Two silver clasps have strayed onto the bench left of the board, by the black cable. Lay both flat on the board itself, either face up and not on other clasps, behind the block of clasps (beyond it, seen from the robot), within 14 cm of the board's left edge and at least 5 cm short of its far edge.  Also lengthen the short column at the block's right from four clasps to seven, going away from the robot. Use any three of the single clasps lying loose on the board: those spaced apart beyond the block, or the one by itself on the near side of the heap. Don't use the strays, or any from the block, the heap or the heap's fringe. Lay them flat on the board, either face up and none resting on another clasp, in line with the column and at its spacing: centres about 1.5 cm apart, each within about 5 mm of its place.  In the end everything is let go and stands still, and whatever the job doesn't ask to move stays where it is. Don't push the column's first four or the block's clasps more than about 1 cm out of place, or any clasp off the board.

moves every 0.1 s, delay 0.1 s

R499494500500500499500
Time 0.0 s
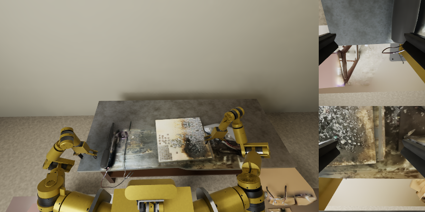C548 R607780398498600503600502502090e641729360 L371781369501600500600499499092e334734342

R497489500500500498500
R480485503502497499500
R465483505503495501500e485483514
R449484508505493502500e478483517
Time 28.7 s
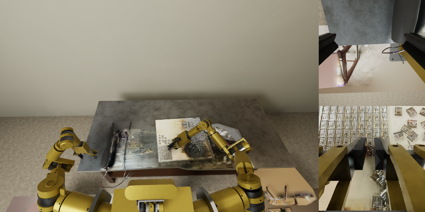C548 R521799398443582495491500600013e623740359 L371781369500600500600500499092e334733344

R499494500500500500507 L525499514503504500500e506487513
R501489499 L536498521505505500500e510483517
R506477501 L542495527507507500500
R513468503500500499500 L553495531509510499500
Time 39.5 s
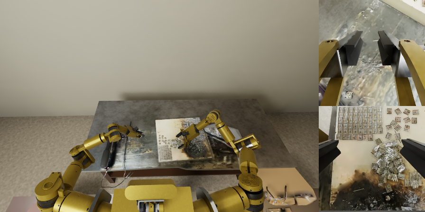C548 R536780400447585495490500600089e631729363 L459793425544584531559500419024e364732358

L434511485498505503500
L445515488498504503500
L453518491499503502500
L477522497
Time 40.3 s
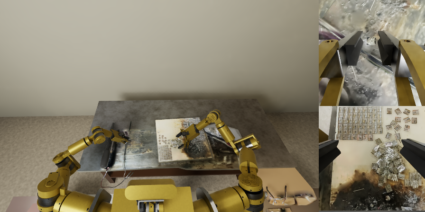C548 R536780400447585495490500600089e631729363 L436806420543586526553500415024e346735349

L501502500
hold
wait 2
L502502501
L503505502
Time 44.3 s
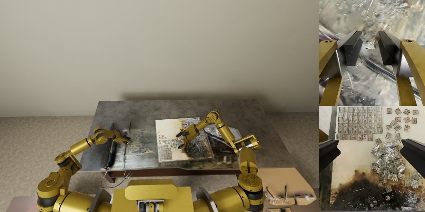C548 R536780400447585495490500600089e631729363 L438808420543587526552499415026e348736350

L495492497
L495490499
L498497500
L501503501
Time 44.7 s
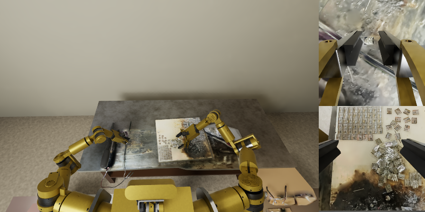C548 R536780400447585495490500600089e631729363 L437806418543587524552498414026e347735350

L501505501
L501504501
L501502500
hold
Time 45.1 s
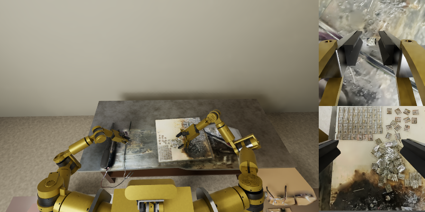C548 R536780400447585495490500600089e631729363 L437806420543587525552499415026e347736350

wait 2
L501504500
L503507500500501500500
L503507499
L502505499500502500500
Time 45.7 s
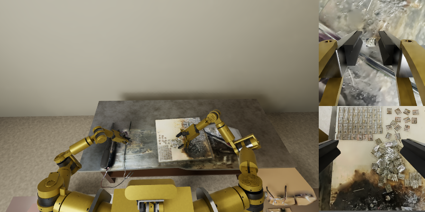C548 R536780400447585495490500600089e631729363 L437808420543587525552499414026e348736350

L501503499
L501502500
hold
hold
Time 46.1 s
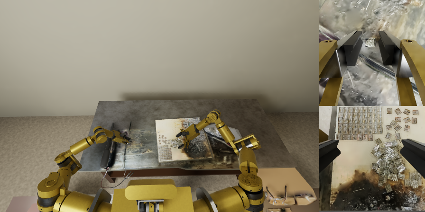C548 R536780400447585495490500600089e631729363 L438809420544587524550499414026e348736350

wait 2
L500500500500500500484
L500500500500500500485
L500500500500500500490
hold
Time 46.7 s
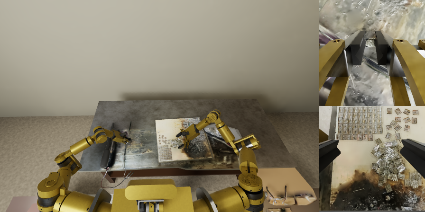C548 R536780400447585495490500600089e631729363 L438808420544587525550499414016e348736350

L500501499500500500495
L500501499500500500495
L500501500500500500506
hold
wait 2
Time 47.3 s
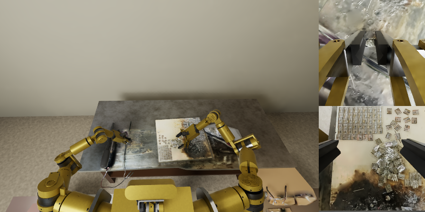C548 R536780400447585495490500600089e631729363 L438808420544587525550499414016e348736350

L500496499
L500491499
L500485500
L500480501
L500481502
L500484502
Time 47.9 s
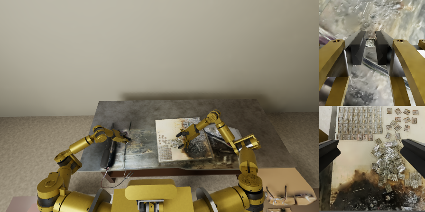C548 R536780400447585495490500600089e631729363 L438804418543587523550499413016e348735351

L500491502
L500497502
hold
hold
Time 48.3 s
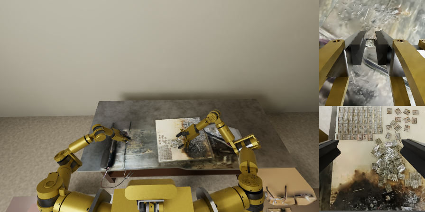C548 R536780400447585495490500600089e631729363 L438801419544587524550499413016e349733352

L503494501
L505488501
L521485505501499498500
L537484509502498497500
L553486510503498495500
